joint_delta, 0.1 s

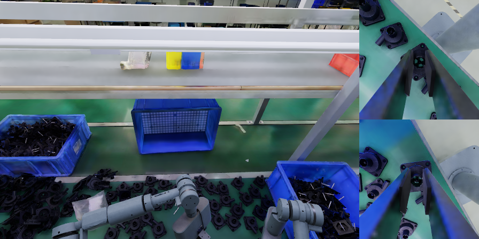R joints 95 -100 -82 -113 -20 114 106, 238 -333 82, -9 -14 -99, -86 52 1, 17. L joints -116 -105 162 -79 -38 91 57, 245 -92 83, -35 -22 -91, -70 71 10, 16. Base. Camera 72 1 865, 76 -1 -65, 0 -100 2

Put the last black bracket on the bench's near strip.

R497517490516518489518483 L521494487512516496560484 B500500500
